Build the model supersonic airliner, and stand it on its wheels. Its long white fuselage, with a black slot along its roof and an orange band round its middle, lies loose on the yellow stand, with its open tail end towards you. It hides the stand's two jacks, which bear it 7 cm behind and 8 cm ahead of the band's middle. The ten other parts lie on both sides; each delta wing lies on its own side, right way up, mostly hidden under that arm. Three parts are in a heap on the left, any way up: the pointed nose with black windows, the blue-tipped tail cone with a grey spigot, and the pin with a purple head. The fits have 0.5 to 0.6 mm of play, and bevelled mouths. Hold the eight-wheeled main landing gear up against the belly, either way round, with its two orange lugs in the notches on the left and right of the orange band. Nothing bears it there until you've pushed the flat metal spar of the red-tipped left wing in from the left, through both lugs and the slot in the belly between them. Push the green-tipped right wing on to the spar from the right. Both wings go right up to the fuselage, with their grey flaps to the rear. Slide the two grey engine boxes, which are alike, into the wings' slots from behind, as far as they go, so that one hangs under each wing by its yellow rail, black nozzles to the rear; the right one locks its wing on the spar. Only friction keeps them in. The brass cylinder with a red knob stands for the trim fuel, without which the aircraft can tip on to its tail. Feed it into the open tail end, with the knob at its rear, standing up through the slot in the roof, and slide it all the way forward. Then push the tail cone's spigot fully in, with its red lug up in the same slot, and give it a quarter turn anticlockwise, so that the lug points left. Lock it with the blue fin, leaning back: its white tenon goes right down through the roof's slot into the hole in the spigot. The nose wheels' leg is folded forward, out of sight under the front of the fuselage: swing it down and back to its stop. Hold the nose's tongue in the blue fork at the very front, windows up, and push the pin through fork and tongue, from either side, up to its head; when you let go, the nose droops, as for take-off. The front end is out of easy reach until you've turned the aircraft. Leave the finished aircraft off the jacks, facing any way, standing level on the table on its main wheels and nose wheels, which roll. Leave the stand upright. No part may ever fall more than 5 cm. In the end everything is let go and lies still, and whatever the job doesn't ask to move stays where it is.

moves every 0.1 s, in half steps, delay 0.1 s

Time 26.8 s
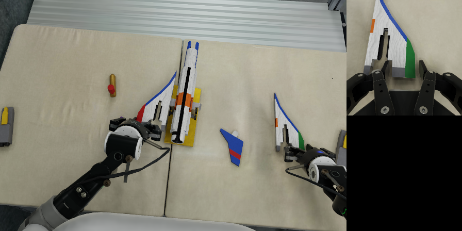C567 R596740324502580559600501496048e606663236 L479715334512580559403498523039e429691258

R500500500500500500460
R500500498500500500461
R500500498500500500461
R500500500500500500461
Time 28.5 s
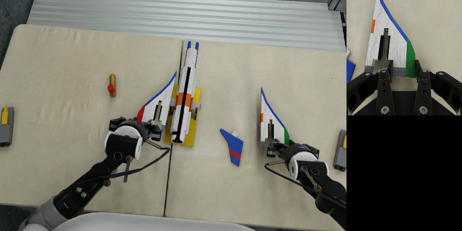C567 R580730324504581559600500493039e605663237 L479715334512580559403498523039e429691258

R454484506500500502490
R442480503
R422474506502500502490
R452484504e477522512
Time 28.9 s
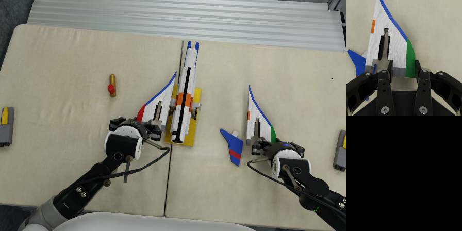C567 R569726324505581559600500492039e602665241 L479715334512580559403498523039e429691258

R450484506e475524512
R440482501500502500490
R424476504
R452482506
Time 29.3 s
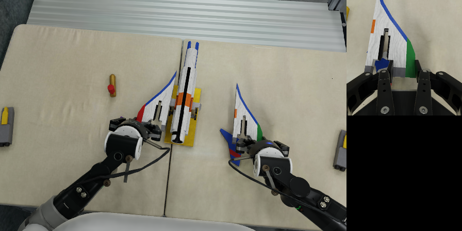C567 R558723325506581558600500490039e597669245 L479715334512580559403498523039e429691258

R452482506502500502490e467528511
R448482502e448546500
R438486499500502504490
R452490500
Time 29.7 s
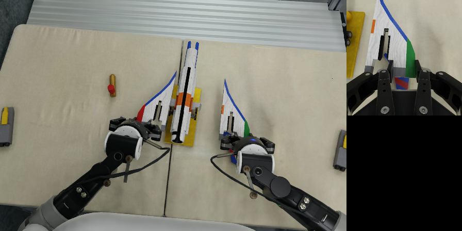C567 R548719326507580559599499490039e590675247 L479715334512580559403498523039e429691258

R468490503
R476492502
R478492500e470520496
R478494500e469522494
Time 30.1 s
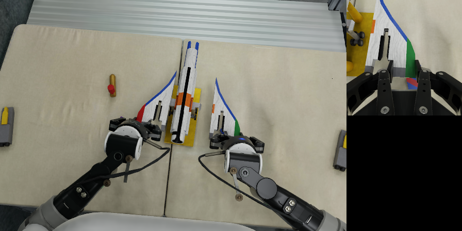C567 R542717326507580559599500489039e584679248 L479715334512580559403498523039e429691258

R480498500
R484496501
R486494501500502500490
R484494501e467522491
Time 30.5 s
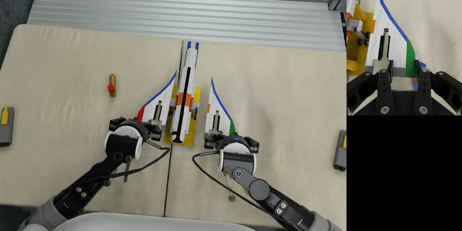C567 R539717325506581559599500489039e579681248 L479715334512580559403498523039e429691258

R484494503e463528483
R488502497
hold
hold
